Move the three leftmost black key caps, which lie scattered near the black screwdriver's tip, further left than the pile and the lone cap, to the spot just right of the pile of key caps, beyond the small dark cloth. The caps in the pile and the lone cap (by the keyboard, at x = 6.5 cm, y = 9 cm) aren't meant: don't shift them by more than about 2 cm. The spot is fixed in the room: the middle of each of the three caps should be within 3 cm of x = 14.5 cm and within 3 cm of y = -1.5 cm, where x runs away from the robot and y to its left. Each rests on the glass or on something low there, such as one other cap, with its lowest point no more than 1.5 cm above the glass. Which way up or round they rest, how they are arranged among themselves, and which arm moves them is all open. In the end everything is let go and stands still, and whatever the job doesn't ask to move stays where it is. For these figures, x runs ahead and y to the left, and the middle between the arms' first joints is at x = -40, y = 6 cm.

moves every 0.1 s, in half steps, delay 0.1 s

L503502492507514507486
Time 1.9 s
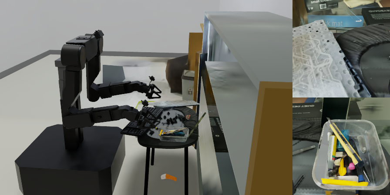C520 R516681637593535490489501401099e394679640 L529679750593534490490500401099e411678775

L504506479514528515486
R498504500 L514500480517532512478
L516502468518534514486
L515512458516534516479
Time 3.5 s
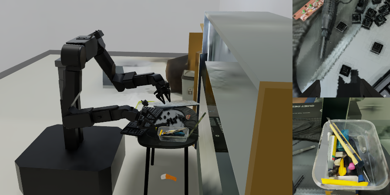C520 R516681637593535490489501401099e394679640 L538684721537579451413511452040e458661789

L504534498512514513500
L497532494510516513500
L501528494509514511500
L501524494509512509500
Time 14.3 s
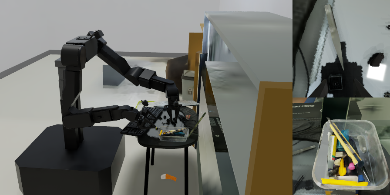C520 R516681637593535490489501401099e394679640 L545692674505591458401501490026e491637748

L518494585496504500500
L515500575498502500500
L514498565496504500500
L508498551496506500500e505488542
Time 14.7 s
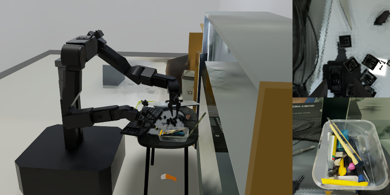C520 R516681637593535490489501401099e394679640 L546692686502590457400500496026e491637757

L512502555500502500500
L514500555
L511500543500500500500
L506506532
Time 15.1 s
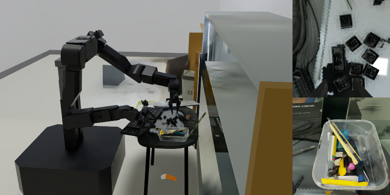C520 R516681637593535490489501401099e394679640 L547692693501590456400500498026e492635761

L507508529502502500500
L508512535
L510512537
L508512535
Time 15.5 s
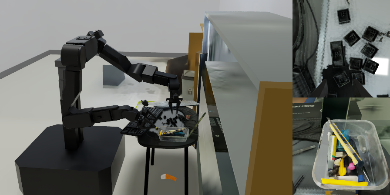C520 R516681637593535490489501401099e394679640 L548692695500590456400501501026e493634762

L506512534502500502500
L505510530
L509508527
L509504523
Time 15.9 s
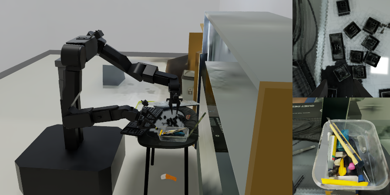C520 R516681637593535490489501401099e394679640 L548694697499590455400500502026e493633763

L506504521
L506502519
L506502519
L506502519
L506502519
L506502519
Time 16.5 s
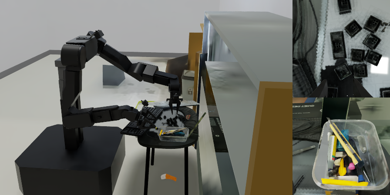C520 R516681637593535490489501401099e394679640 L548694697499590456400500502026e493633763

L504502516
L501502508
hold
hold
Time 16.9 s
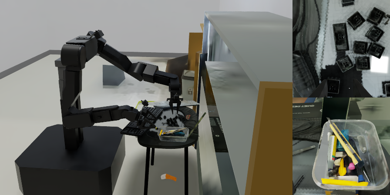C520 R516681637593535490489501401099e394679640 L549694699500590456400500501026e493633764

hold
L500506500
L502510500
L503518506
L504516502
L504514500
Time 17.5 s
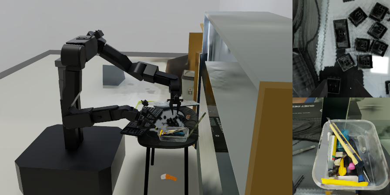C520 R516681637593535490489501401099e394679640 L549697701500590456400500501026e494632764

L502514496
L501512490
L496512486
L496512486
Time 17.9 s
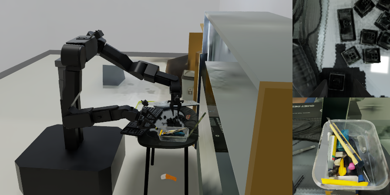C520 R516681637593535490489501401099e394679640 L550699702500590456400500500026e495630763

L496514486
L496516486
L496514486
L492520487
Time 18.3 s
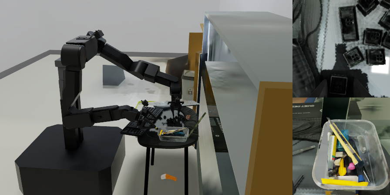C520 R516681637593535490489501401099e394679640 L551701702500590456400500500026e496629761

L500500500500500500500
L500500500
L500500496
hold
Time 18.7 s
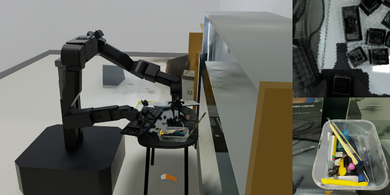C520 R516681637593535490489501401099e394679640 L552701702501590457400501501027e496628760

L496502496
L498502496498500500481
L498500496498500500481
L498500496498500500493
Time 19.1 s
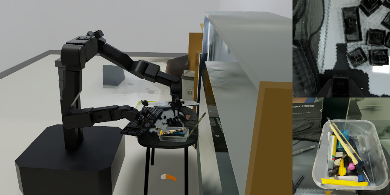C520 R516681637593535490489501401099e394679640 L552701702501590456400501501016e496628760

L500500496498500500493
L498500498498500500493
L498488498
L498472498
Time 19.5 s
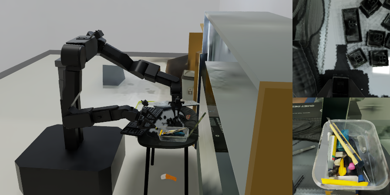C520 R516681637593535490489501401099e394679640 L552701702501590457400501501016e496628761

L499454494
L501444490494500499490
L492450465494492499490
L485460443494484497490
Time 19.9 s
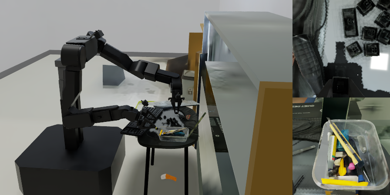C520 R516681637593535490489501401099e394679640 L552693703501591459400500498016e494631764

L469480421492480499490
L463488406490478499490
L464482401488484497490
L465480405490482497490
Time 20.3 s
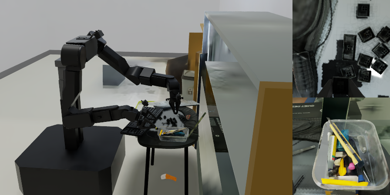C520 R516681637593535490489501401099e394679640 L549692694508592461402500480016e488642763

L470482413492474499490
L466486415492480499490
L464490412492482499490
L471492421494478499490
